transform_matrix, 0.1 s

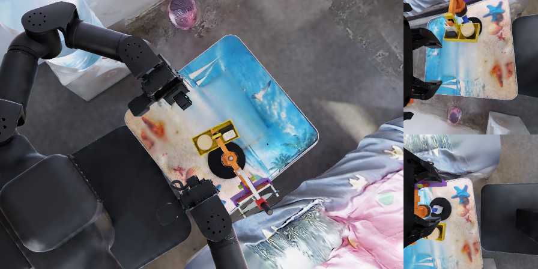R 284 -178 277, 2 0 -100, 14 99 0, 71. L 435 105 259, 19 -15 -97, 8 99 -14, 70. Camera 313 -153 1497, 7 9 -99, 78 -62 0
right matrix: -0.990 0.138 0.022 0.284 0.138 0.990 0.000 -0.178 -0.022 0.003 -1.000 0.277; gripper: 0.071
left matrix: -0.978 0.079 0.191 0.435 0.051 0.988 -0.148 0.105 -0.200 -0.135 -0.970 0.259; gripper: 0.070

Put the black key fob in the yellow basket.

right matrix: -0.990 0.139 0.021 0.284 0.139 0.990 0.000 -0.178 -0.021 0.003 -1.000 0.277; gripper: 0.072
left matrix: -0.980 0.078 0.185 0.433 0.052 0.988 -0.144 0.108 -0.194 -0.132 -0.972 0.262
